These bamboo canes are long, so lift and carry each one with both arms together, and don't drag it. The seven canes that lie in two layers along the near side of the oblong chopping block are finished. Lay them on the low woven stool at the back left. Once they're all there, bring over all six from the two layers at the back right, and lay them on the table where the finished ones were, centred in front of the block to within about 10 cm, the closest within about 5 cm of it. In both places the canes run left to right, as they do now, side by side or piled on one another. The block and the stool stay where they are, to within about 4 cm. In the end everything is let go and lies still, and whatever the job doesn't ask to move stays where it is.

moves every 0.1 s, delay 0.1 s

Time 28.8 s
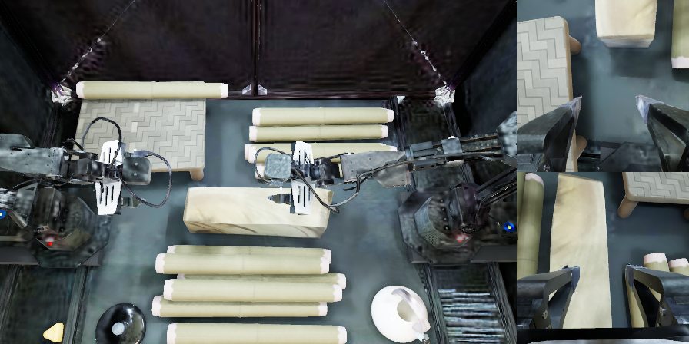C563 R512700333439577519495521402049 L441701332542589519503520402056

R537530425503498494500 L538516432504504499500
R538531424504497494500 L541514429503504498500
R539532425504497495500 L542514428503504498500
R540531426504498495500 L542514427502503498500
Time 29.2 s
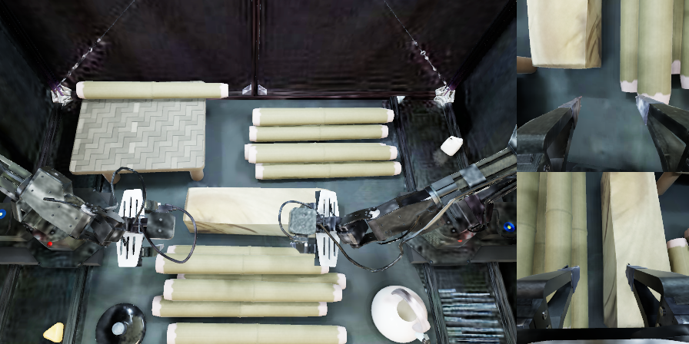C563 R525706306441579519495520402049 L454708307541589520501521402056

R537533431505498495500 L539514431502503498500
R535533437506498495500 L537514435501503498500
R524526455505498496500 L529510452501502498500
R515520468504498498500 L522506467500502498500
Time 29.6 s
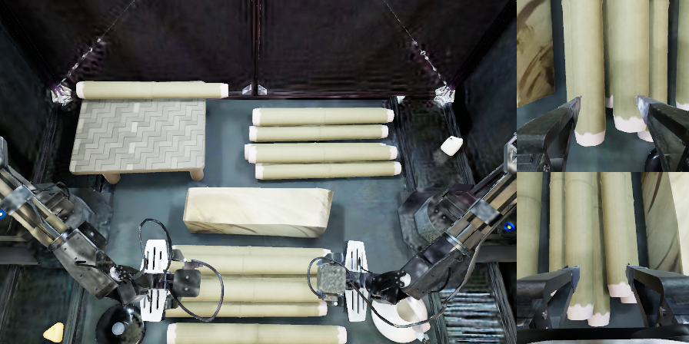C563 R537713287444580520496522402049 L464713288541589520499523403056

R505514485504499499500 L514501483
R501511493504499499500 L509497492
R500509496503499499500 L506495496500501497500
R500510497503499499500 L506495497
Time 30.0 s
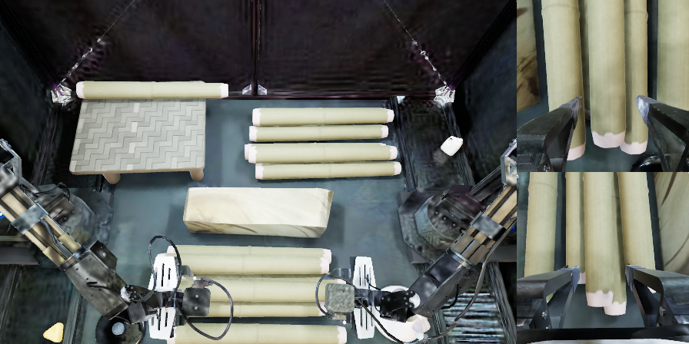C563 R539715282444580521496522403049 L467715282541589520499523403056

R499510498503499499500 L505495497
R500509497503499499500 L505495497
R500506497 L504496498
R500504498 L503497498
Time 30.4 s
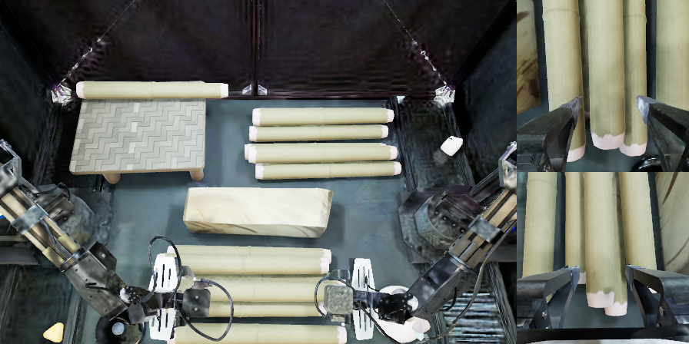C563 R539717281445580522497524403049 L468715282542588520498523403056

L502498499
hold
hold
hold
